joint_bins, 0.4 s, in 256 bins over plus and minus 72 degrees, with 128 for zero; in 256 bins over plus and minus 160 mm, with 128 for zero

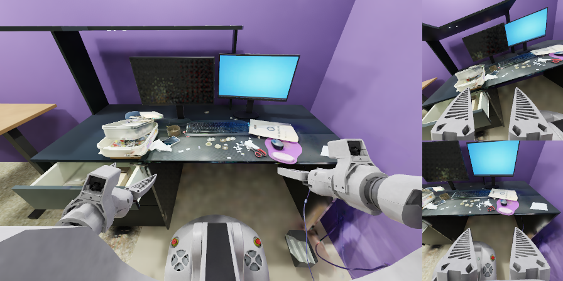R joints -144 -48 47 -167 100 -41 -55, 122 -263 197, 78 2 -63, 1 -100 -2, 119. L joints 154 -18 -4 -167 28 19 -26, 112 274 202, 93 3 -36, -9 -95 -31, 119. Base. Camera -231 25 579, 81 0 -59, 0 -100 0

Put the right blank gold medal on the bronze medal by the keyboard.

128 128 128 128 128 128 128 252 128 128 128 128 128 128 128 253 143 125 128
